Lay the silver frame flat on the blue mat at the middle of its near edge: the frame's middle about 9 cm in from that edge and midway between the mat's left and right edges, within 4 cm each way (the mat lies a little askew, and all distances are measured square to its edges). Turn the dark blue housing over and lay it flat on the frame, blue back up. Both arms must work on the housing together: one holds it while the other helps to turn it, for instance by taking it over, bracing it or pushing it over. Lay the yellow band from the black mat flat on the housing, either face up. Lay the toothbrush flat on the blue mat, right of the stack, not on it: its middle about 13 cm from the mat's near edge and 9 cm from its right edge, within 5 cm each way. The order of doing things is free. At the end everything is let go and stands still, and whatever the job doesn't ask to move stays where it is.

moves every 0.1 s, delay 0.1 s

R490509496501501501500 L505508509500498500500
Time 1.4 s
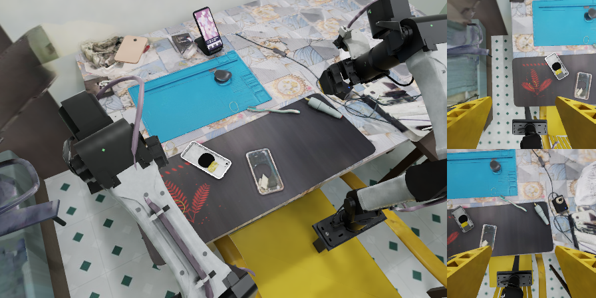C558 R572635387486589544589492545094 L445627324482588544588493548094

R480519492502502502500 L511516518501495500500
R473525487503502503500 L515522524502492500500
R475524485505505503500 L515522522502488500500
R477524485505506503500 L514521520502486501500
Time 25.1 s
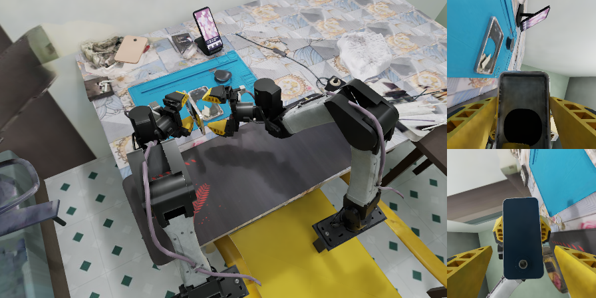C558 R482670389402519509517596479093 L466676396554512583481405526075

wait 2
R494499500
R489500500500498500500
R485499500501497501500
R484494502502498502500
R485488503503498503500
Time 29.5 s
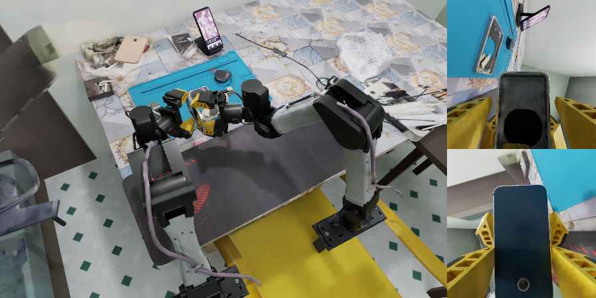C558 R474670386402518504517597481076 L467675396554512583481405526093

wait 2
L494501497
L488501494
L484501491
L480501488
L483502483498501504495
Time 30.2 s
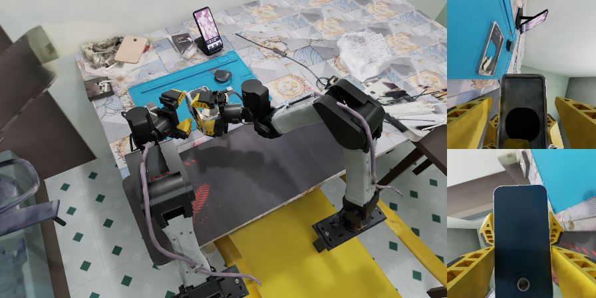C558 R474670386402518504517597481076 L462675395552512584481405525093

L487501480497502508495
R501502504503499496490 L491496473499502516500
R502504508506499492490 L493486468503502523500
R501501516512497488490 L494485465505501528500
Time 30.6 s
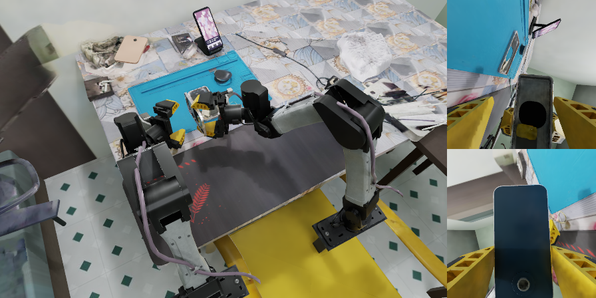C558 R475675386404526503525594478076 L459680387551526582487408538089

R499492522518496488490 L493491465504500530500
R498488525522494488490 L493499465502499530500
R498490525524494487490 L492502465500499530500
R498494526525494486490 L492504465499499530500
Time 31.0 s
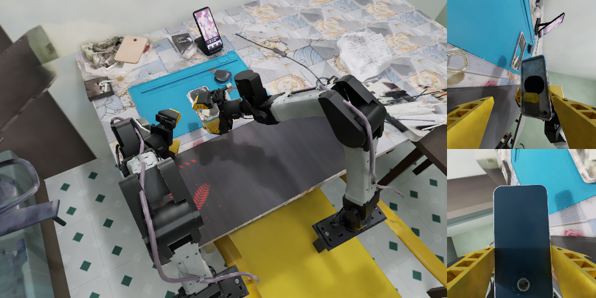C558 R476677392410544501544589489076 L458679375543541581511409540089

R498499527524494484490 L493504465499498530500
R500504529524494483490 L493505465499498530500
R500505530524495483490 L494508464497497529500
R500505531524495482490 L495510464496497528500
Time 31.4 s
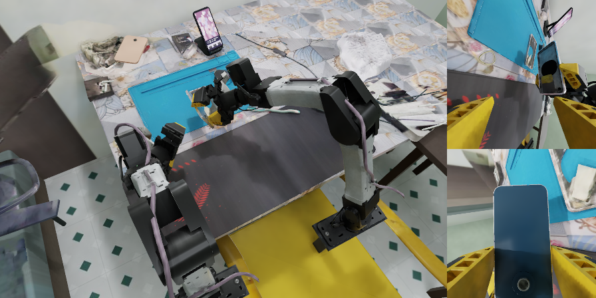C558 R477681398421561504561579508076 L458679363529553580535417543089

R501506531523495481490 L496511464495497528500
R501506531523495481490 L497511464494497527500
R501507530522495481490 L499512464493497527500
R500508529522495480490 L499513464493497527500
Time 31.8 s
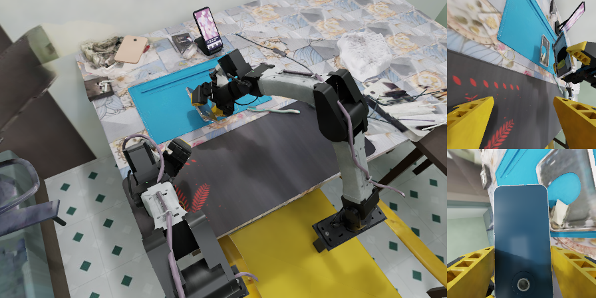C558 R479685406435575511575562524076 L458681352511563577554431548089

R501509529521495480490 L498514463493497527500
R501509527521495479490 L497515463493496526500
R500509525521495479490 L496516463492496526500
R498509523520495479490 L496517464492495525500
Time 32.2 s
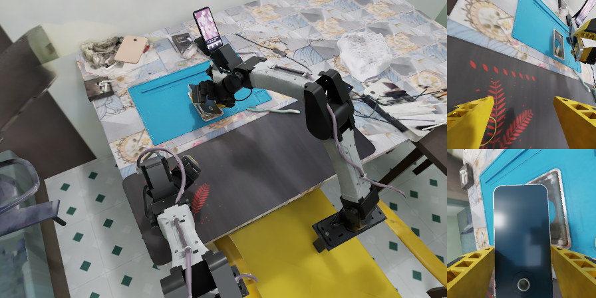C558 R481690415451584522584540536076 L461683341493568573569450552089

R498510522520495478490 L495517465492495525500
R500511522519495478490 L494515469493495522500
R501511522519495478490 L493513473494495519500
R501508519517496481490 L493511478495495515500
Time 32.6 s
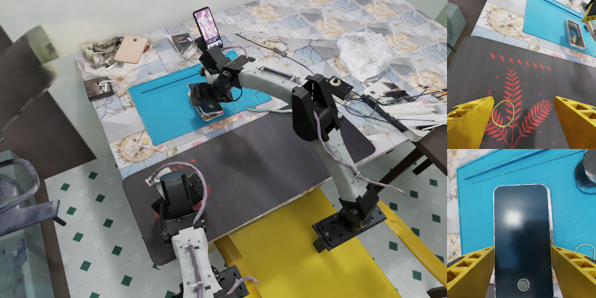C558 R482695421468589533588514546076 L462686333476569569577470556089

R500506516516497483490 L494511482496496513500
R499506510511498488490 L495509485497496510500
R498506506508499491490 L496507488498497508500
R498506502505499494490 L496504491499497506500
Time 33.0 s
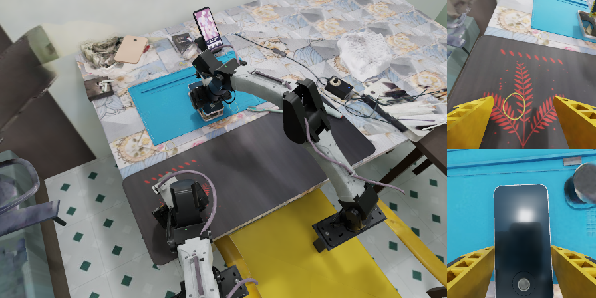C558 R483699426479588542587498549076 L462689328468568566579480559089

R497505501503500496490 L497503493499498505500
R496504500502500497490 L498503493499498504500
R495505499 L499503494499499504500
R495506499 L499504493499499504500
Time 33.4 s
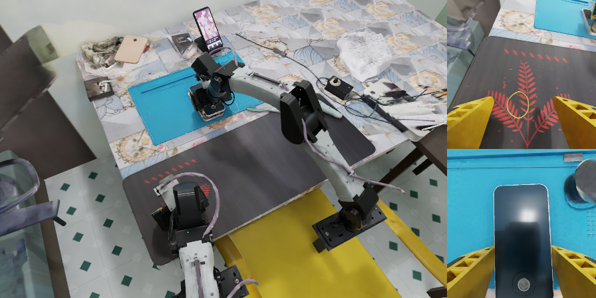C558 R484702426481589542587495549076 L462689327465567565579484559089

R495505498502500498490 L499505493499499503500
R495503498 L499503495
R495503498 L499502496
R494501498 L499502497
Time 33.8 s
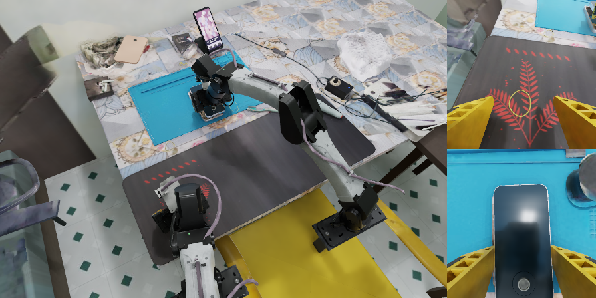C558 R484703426482589542587494549076 L462690327463567564579486560089

R494500498 L500502497
R494499498 L500502497
R494499498 L500502498
R494498499
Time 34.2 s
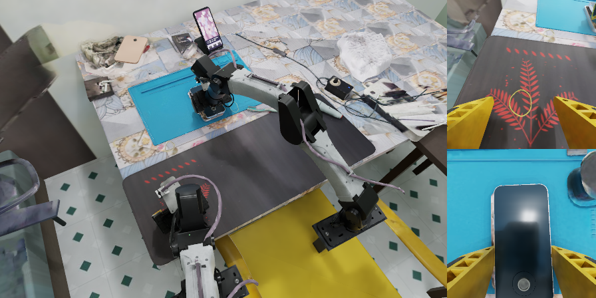C558 R484704426483589542587493549076 L462690326463567564579487560089

R496498500
hold
hold
hold
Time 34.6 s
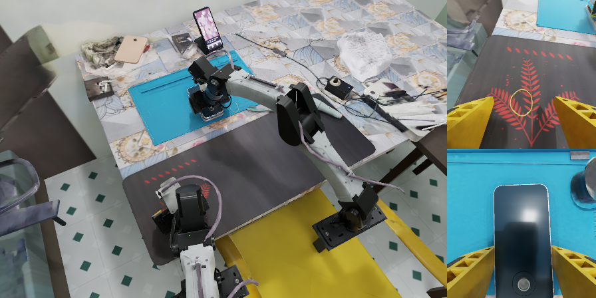C558 R482703426483588544587493550076 L462690326462567564579487560089

hold
hold
R501500500499500500519 L501507499498499500477
R501500500499500500519 L501515498496500499477
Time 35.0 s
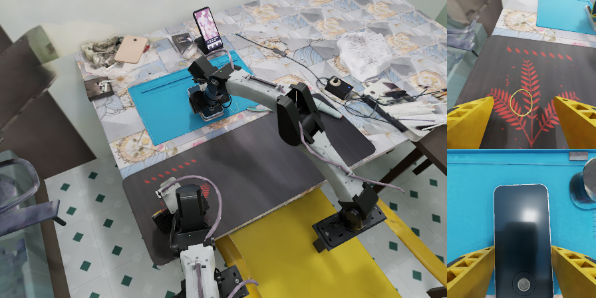C558 R483703426483588544587492550080 L462690326462566564579487560076

R501501500500500500513 L501518497494499499490
R501503500 L500516496493499498500
R502489499501500502500 L500512498493499498500
R501474500502500504500 L499509500494499498500
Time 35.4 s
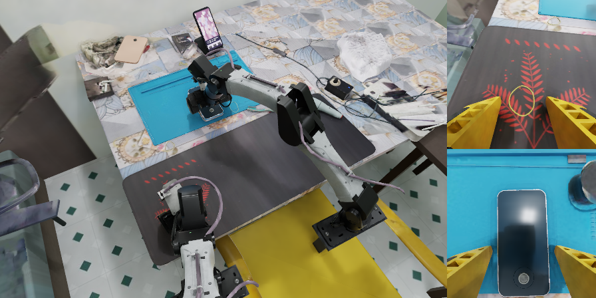C558 R482702426482588544587493549093 L463696325463572559579491560066

R502460499504500505500 L499507502495499498500
R502445499505500507500 L499504504496499498500
R502447499505500507500 L500504503496499498500
R502450499505500506500 L501506502496500497500
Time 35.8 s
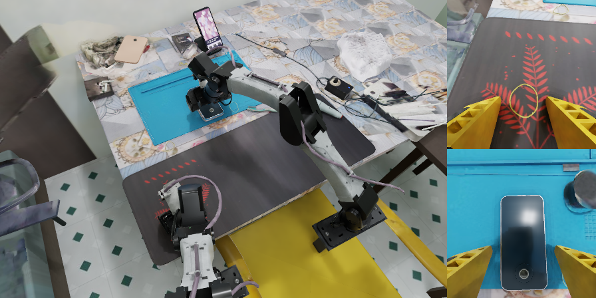C558 R482695427479586547587494549093 L462697326462574556579494562066

R503459497504500505500 L501508501495500497500
R508466496503498504493 L502507500495500497500
R512465496503496503493 L502506500496500497500
R524466495503490503500 L502506498496500498500
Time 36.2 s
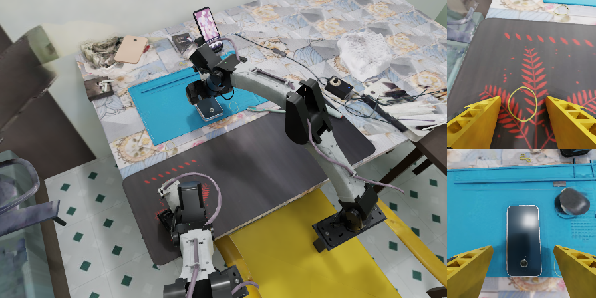C558 R482689426477584548587495550087 L462697327462575555578494562066

R535470495503484503500 L502506497496501498500
R534475496502485502500 L502506498497501498500
R536481495502483501500 L502506497496501498500
R535488491502480500500 L502506498497501498500
